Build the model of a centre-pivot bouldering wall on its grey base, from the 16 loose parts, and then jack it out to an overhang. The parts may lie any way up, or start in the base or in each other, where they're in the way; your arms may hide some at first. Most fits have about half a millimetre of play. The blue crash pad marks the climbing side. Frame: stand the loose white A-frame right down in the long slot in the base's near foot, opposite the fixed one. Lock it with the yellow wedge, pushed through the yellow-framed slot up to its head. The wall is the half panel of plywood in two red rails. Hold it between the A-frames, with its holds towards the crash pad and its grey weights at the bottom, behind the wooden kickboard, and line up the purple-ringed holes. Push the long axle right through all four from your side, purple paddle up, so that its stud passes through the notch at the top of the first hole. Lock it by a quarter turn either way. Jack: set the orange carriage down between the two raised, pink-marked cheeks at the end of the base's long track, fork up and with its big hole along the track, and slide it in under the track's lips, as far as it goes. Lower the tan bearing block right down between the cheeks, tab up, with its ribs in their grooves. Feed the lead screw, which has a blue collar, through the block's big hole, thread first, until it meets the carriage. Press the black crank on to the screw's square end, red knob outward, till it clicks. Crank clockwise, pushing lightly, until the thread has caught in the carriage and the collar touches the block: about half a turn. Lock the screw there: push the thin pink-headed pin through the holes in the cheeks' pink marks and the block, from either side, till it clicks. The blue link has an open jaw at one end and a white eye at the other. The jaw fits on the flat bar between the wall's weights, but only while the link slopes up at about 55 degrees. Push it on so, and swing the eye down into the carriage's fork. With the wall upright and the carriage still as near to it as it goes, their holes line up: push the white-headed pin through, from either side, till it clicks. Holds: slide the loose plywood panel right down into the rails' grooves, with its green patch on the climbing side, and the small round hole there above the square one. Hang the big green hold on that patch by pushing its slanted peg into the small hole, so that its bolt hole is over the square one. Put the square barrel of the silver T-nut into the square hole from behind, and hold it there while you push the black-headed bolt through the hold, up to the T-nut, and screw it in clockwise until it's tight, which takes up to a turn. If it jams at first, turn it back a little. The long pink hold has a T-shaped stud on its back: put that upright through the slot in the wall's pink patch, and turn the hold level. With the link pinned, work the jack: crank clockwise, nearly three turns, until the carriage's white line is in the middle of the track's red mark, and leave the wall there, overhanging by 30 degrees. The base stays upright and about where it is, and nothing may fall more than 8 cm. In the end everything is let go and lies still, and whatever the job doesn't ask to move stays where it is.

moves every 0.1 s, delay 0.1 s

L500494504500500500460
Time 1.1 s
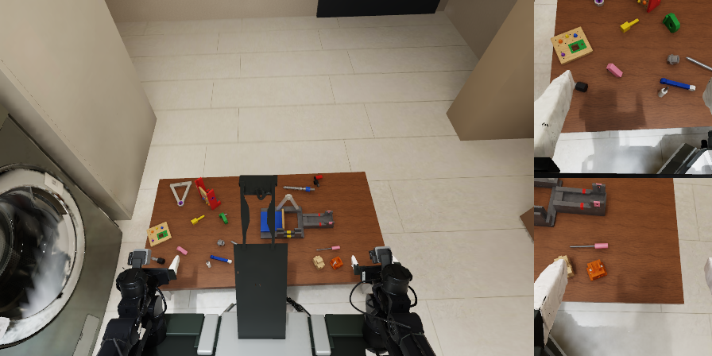C555 R577726332502551586599490504101 L414723334506547588600492497101

L500487509500500500460
L500477520498500500460
L500470529496500500460
L499467544495501502473
L499467555495502505489
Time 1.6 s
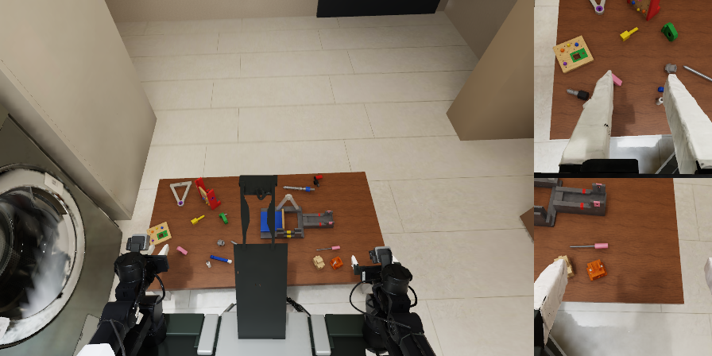C555 R577726332502551586599490504101 L414714342505551586600493498035

L499477563494507511500
L495486566495508516500
L495499562495512521500
L494506558495516525500
L494513552494518526500
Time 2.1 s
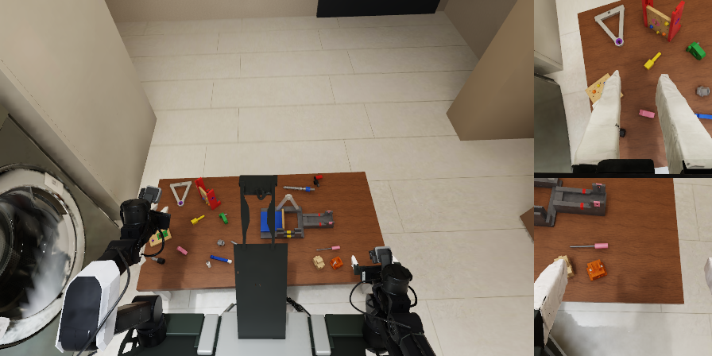C555 R577726332502551586599490504101 L412708374503560580594525477029

L493516549494518528500
L492520544493519528500
L493523542493521527500
L491526539492522528500
L490529538492521528500
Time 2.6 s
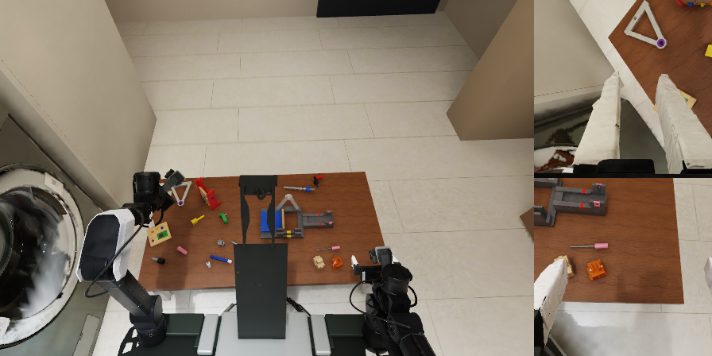C555 R577726332502551586599490504101 L409718395499570572554561442029

L490531535492522526500
L491534533491523526500
L489536530490522526500
L490538528490523525500
L490540526490524524500
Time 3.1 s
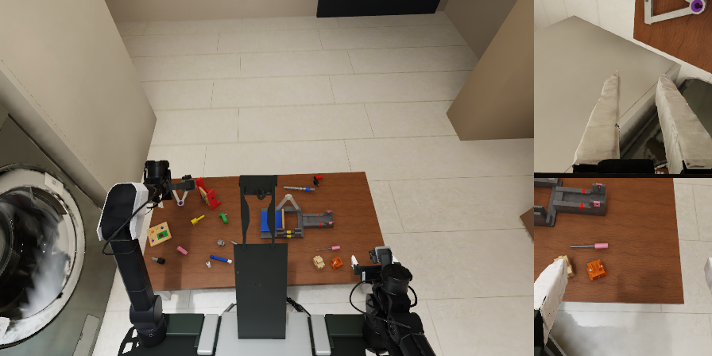C555 R577726332502551586599490504101 L404735410492578562492561421029

L489542523489524523500
L488543521489523522500
L488544519489523522500
L488547516488524521500
L488549515488524520500
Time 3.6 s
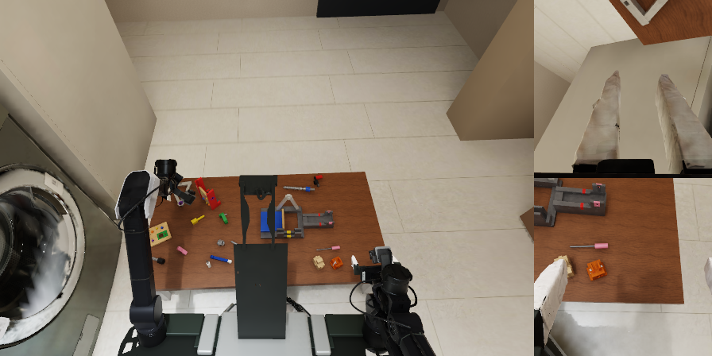C555 R577726332502551586599490504101 L399756419484585551436530430029

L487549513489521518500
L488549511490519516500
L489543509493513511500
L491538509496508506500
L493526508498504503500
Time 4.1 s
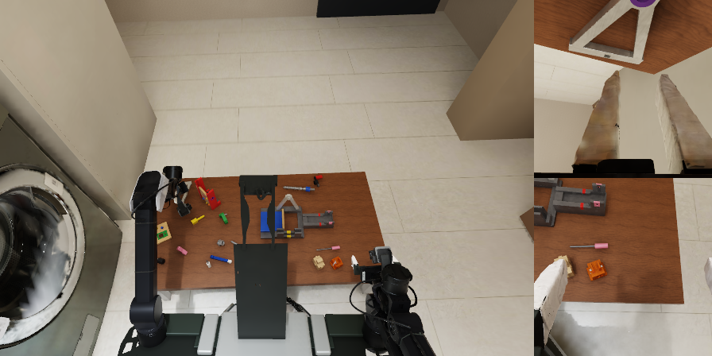C555 R577726332502551586599490504101 L394778424478587543413502451029

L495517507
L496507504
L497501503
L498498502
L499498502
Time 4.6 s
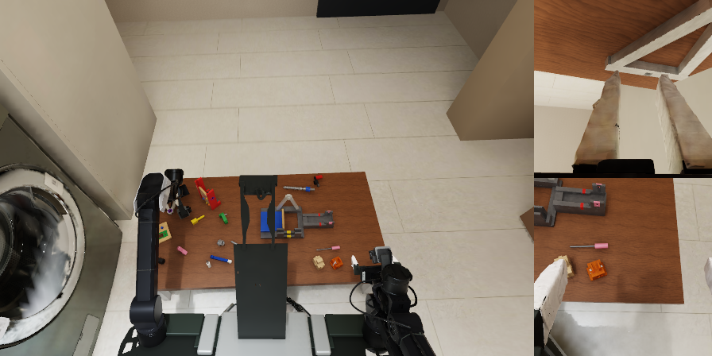C555 R577726332502551586599490504101 L393783425477588542413501451029

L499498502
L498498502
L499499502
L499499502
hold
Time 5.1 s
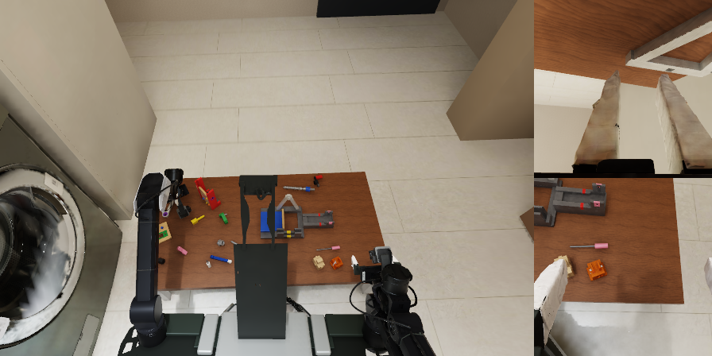C555 R577726332502551586599490504101 L393783426477587543413501451029

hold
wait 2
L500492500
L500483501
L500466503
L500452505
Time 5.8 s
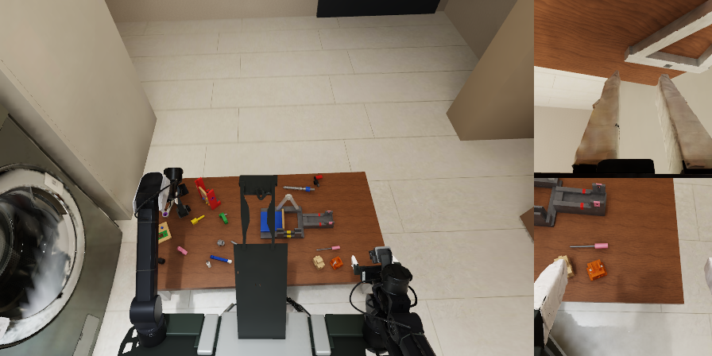C555 R577726332502551586599490504101 L393780425477588541413500451029

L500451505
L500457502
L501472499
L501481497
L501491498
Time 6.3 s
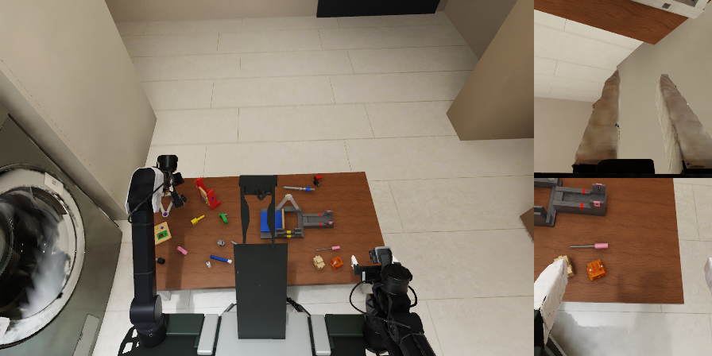C555 R577726332502551586599490504101 L393761426477587543413501451029

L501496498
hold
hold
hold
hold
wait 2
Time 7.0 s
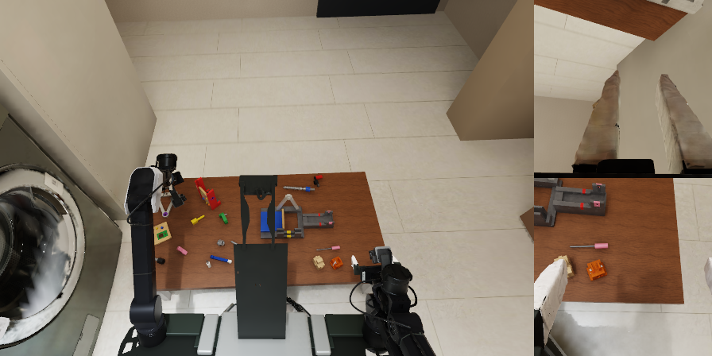C555 R577726332502551586599490504101 L393760426477587543413501451029

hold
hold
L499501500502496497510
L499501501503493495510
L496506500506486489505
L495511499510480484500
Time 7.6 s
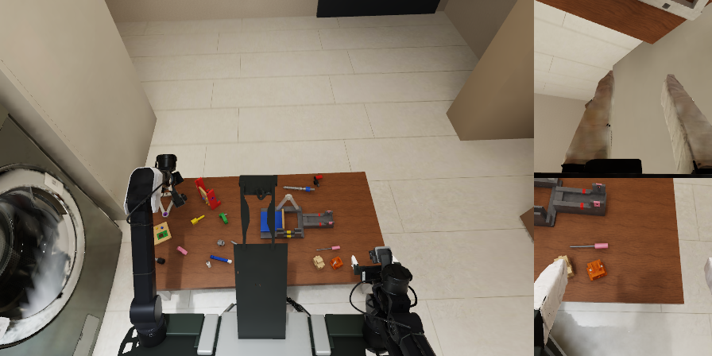C555 R577726332502551586599490504101 L393761426481587545419512442038

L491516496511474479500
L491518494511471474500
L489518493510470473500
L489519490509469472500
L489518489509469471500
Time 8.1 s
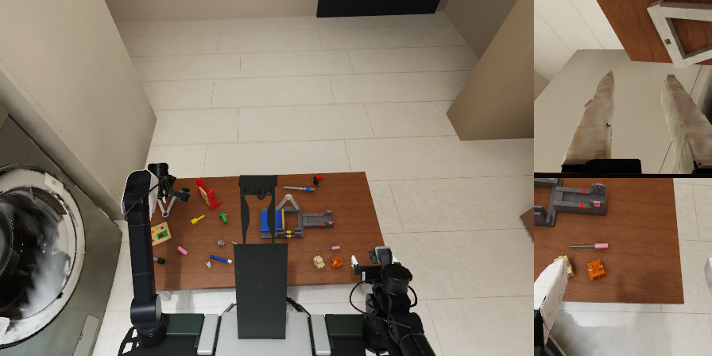C555 R577726332502551586599490504101 L390767424495583556475553419038

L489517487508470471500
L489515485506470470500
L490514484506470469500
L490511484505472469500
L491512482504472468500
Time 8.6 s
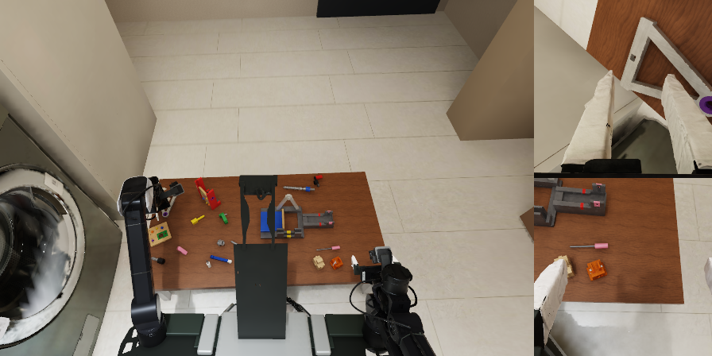C555 R577726332502551586599490504101 L388772419507574567553554435038

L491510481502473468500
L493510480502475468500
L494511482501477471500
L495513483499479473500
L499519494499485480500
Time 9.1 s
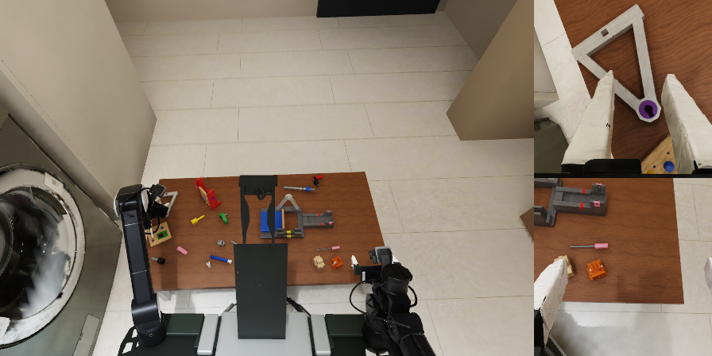C555 R577726332502551586599490504101 L386775412514566574593516468038

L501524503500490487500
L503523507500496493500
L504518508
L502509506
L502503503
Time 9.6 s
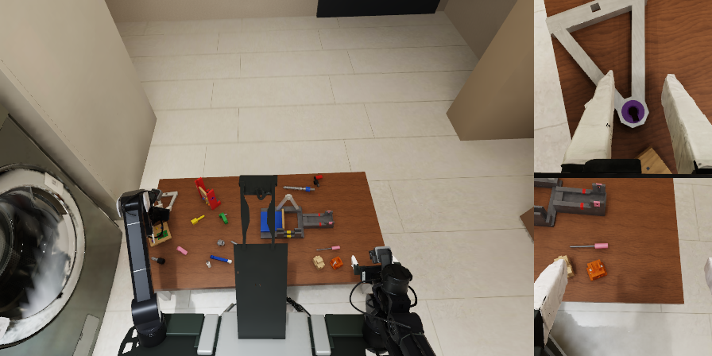C555 R577726332502551586599490504101 L386783413516564575598500480038

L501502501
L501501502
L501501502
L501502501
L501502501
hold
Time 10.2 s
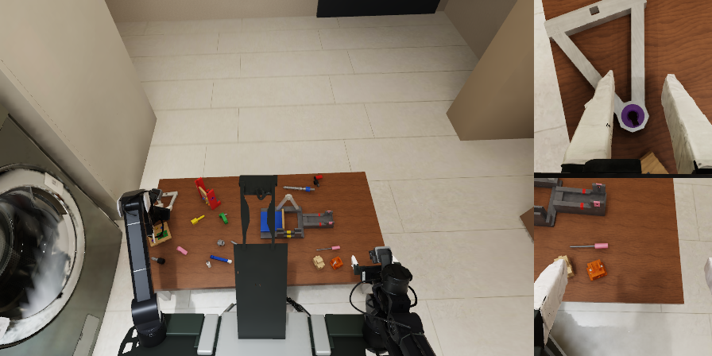C555 R577726332502551586599490504101 L386784413516564575598499479038

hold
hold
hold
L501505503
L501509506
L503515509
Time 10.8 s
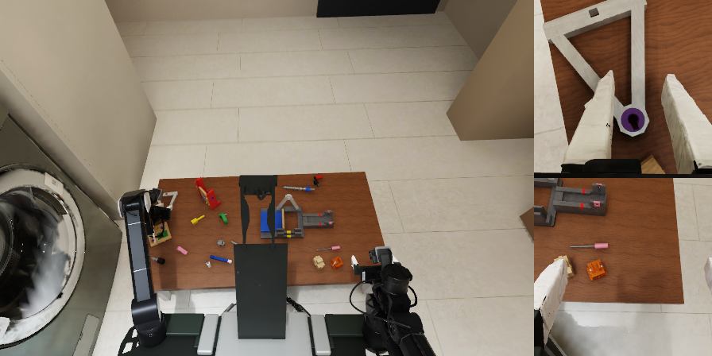C555 R577726332502551586599490504101 L386785415516563576598500479038

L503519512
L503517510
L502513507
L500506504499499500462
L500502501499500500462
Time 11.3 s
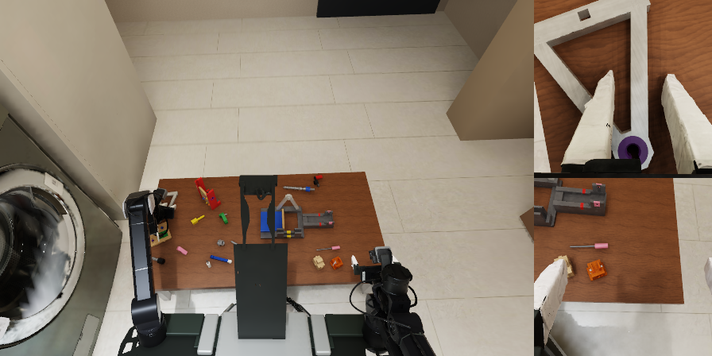C555 R577726332502551586599490504101 L387792419516564575598499480023

L500499501500500500477
L500499500500500500489
L500499500500500500489
L500499500500500500489
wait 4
L499493499
L499485499
L499470502
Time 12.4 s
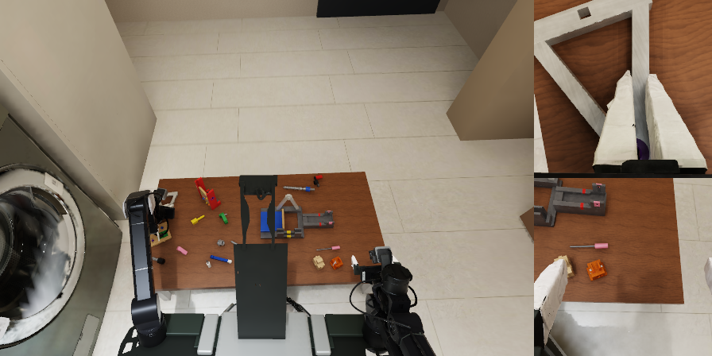C555 R577726332502551586599490504101 L388791418516565574598498480012

L497458506
L501439510502502504490
L507428512500504506490
L520425506499507510490
L530428500498511513490
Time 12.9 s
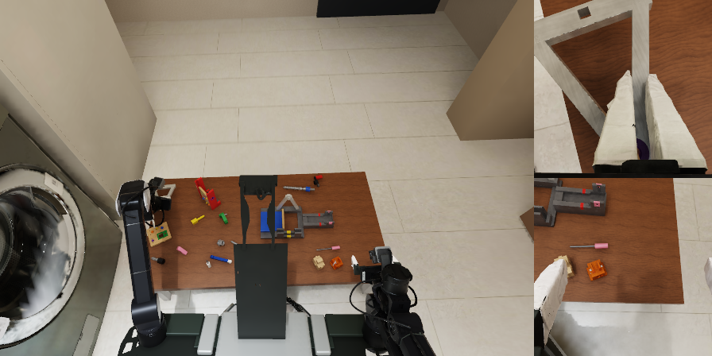C555 R577726332502551586599490504101 L390767418514571569597504476012

L543444489494516515490
L545458482492519517490
L547471478490523518490
L545478476490525519490
L543482476490527518490
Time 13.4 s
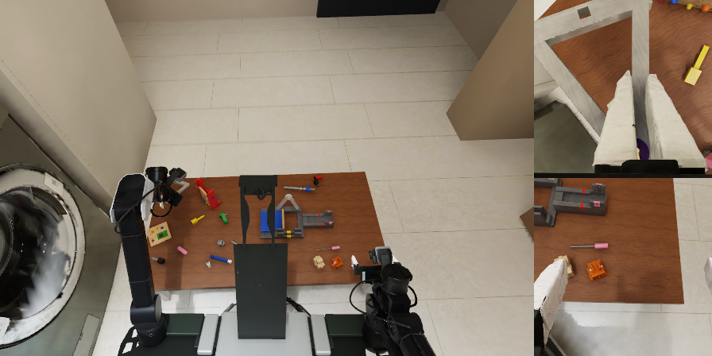C555 R577726332502551586599490504101 L410751406510587549576525440012

L541485476489528518490
L538489479490531519490
L538492482490533518490
L538494486490534518490
L539495490490535518490
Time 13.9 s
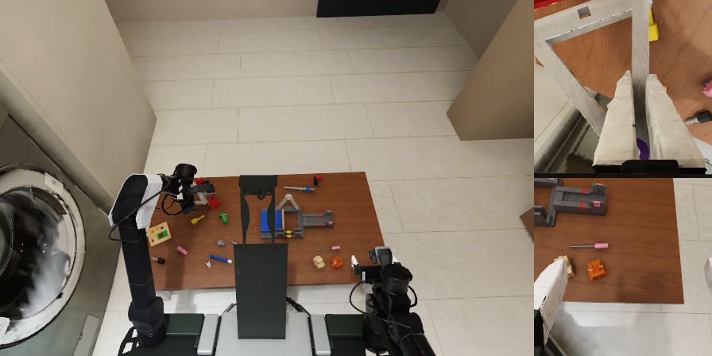C555 R577726332502551586599490504101 L426747393497596527520527406012

L541498494490535518490
L542499497491535517490
L545500500493535516490
L547500500494535516490
L550501499495534516490
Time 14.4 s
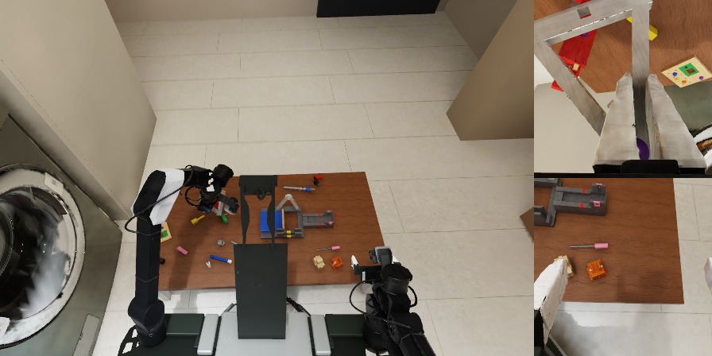C555 R577726332502551586599490504101 L444746391478596519453507412012

L552502499496533515490
L555503497497533515490
L556504495498532515490
L557505490499531514490
L558505488501530513490
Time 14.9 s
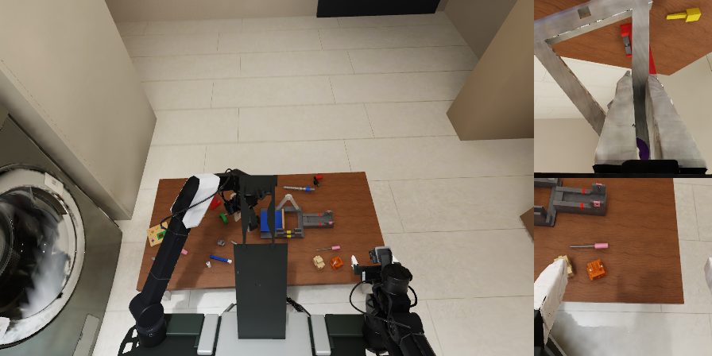C555 R577726332502551586599490504101 L468747389464588531414482452012

L557506483502529513490
L557506480502528513490
L557509476502527513490
L557513474504526512490
L554519478505521508490
